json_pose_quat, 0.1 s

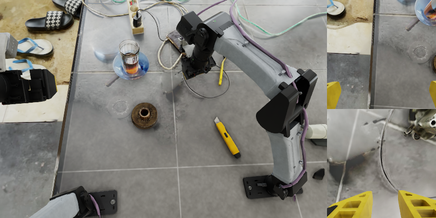R 410 -78 102, 10 -1 -99, 33 -94 4, 27. L 275 366 306, 48 0 -88, 2 -100 1, 94. Camera 53 90 685, 36 -7 -93, -9 -100 4
{"right": {"position": [0.410, -0.078, 0.102], "rotation": [0.012, 0.984, 0.168, 0.049], "gripper": 0.027}, "left": {"position": [0.275, 0.366, 0.306], "rotation": [0.004, 0.969, 0.010, 0.249], "gripper": 0.094}}

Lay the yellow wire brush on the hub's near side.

{"right": {"position": [0.426, -0.120, 0.119], "rotation": [-0.002, 0.994, 0.094, 0.053], "gripper": 0.026}}
